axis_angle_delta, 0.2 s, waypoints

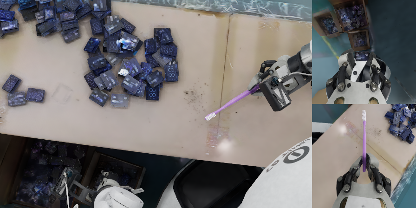R 241 -156 65, 19 68 -70, 98 -8 18, 10. L 291 282 -101, 38 8 -92, 43 -90 11, 42. Camera 209 156 1009, 15 -11 -98, -59 -80 0

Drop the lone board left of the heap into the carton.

right position: -1.4 -0.2 -1.5; rotation: -0.20 0.81 -0.55 8.9; gripper: 0.0
left position: 0.1 0.8 -4.6; rotation: 0.81 0.16 0.57 5.3; gripper: 0.0
